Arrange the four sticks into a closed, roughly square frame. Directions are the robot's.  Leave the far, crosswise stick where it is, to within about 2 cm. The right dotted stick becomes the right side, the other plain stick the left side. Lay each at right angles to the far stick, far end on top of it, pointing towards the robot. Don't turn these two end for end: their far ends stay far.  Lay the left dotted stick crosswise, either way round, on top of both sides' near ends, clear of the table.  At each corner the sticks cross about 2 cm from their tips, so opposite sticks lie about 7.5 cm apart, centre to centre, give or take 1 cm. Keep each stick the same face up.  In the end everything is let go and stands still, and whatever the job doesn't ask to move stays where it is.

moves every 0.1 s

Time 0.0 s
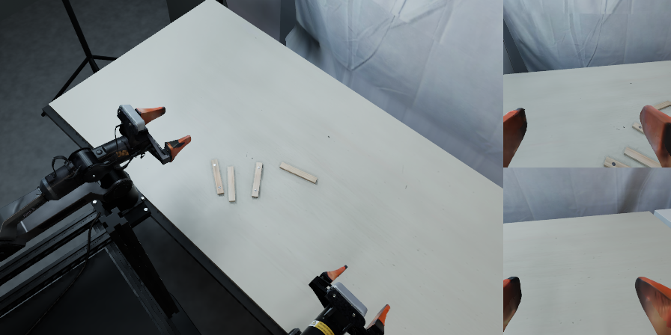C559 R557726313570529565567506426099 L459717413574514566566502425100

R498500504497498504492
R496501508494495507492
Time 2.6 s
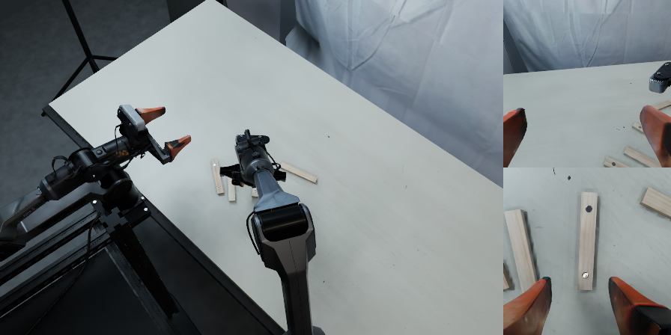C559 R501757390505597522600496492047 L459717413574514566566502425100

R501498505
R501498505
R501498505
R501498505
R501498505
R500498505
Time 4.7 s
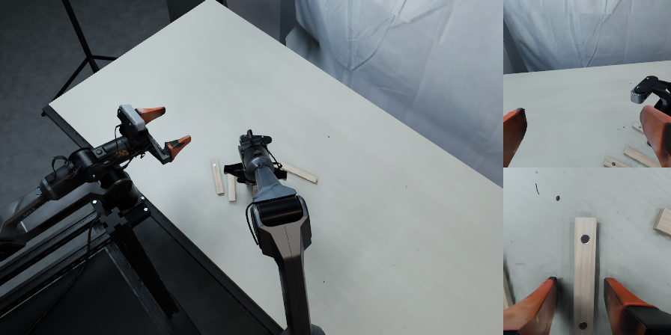C559 R503768398506597523599496490030 L459717413574514566566502425100

R503505498499501500471
R503505497499500500485
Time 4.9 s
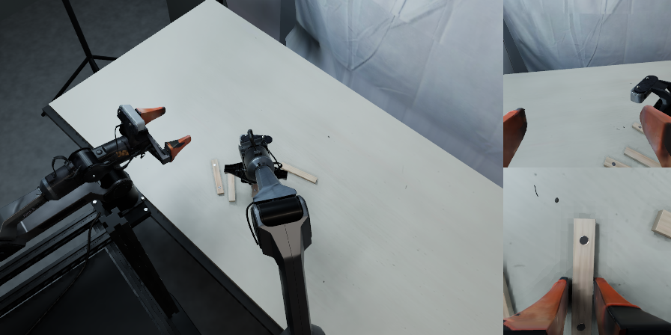C559 R503768398506597524599496489018 L459717413574514566566502425100

R502505497499500500491
R502505497499500500491
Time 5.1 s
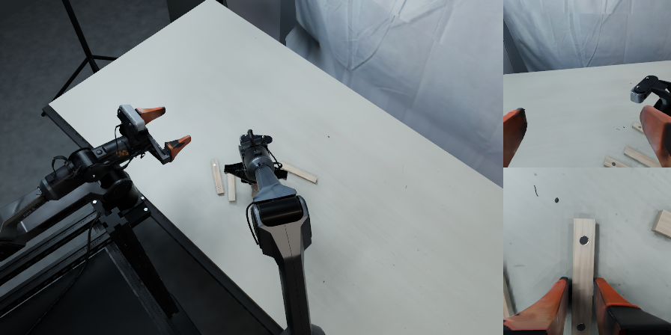C559 R503768398506597524599496489018 L459717413574514566566502425100

R502505497499500500491
R503495497
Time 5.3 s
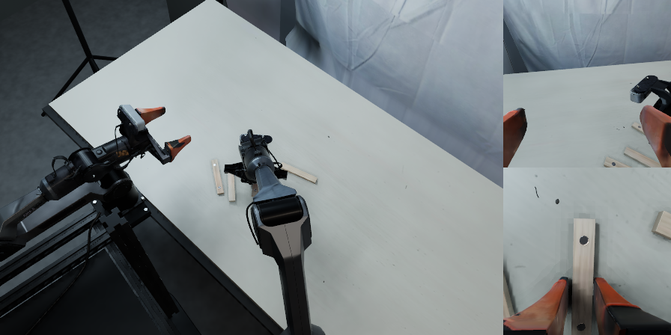C559 R503768398506597524599497490018 L459717413574514566566502425100

R504484497499501500490
R520471498502507500490
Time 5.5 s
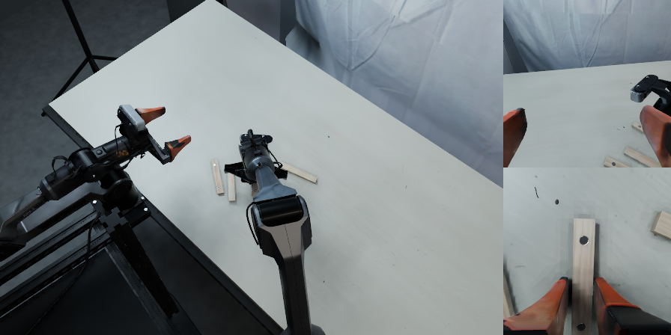C559 R503766398506597524599497489018 L459717413574514566566502425100

R535458500507512499490
R555459498511518499490
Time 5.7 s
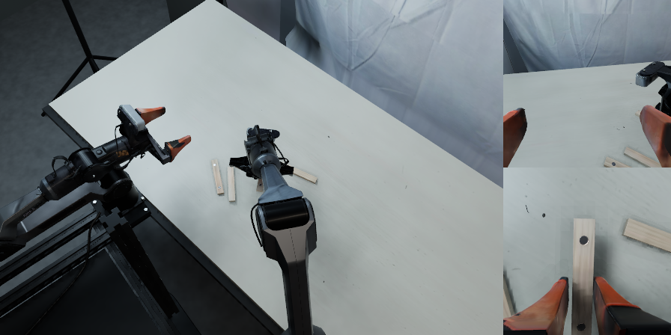C559 R509759399508596528598497482018 L459717413574514566566502425100

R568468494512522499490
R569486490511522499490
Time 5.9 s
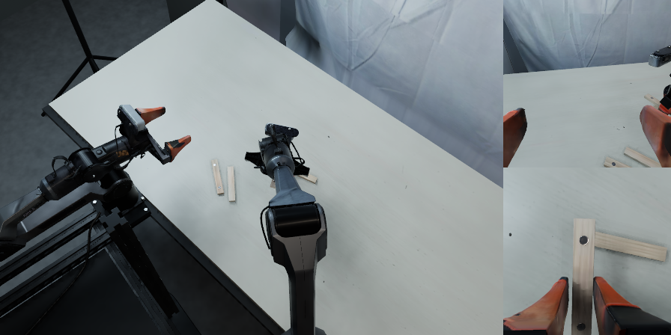C559 R520755399513594533595498469016 L459717413574514566566502425100

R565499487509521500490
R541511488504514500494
